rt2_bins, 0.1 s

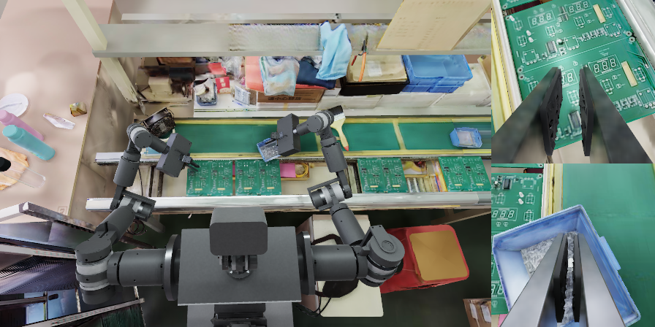R 509 -138 183, 5 62 -78, 100 -3 3, 3. L 406 182 176, -16 -58 -80, -94 33 -4, 11. Camera -28 -3 1302, 37 -3 -93, -2 -100 2

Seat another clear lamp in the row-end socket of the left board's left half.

0 119 144 127 131 128 128 255 128 128 128 128 128 128 225
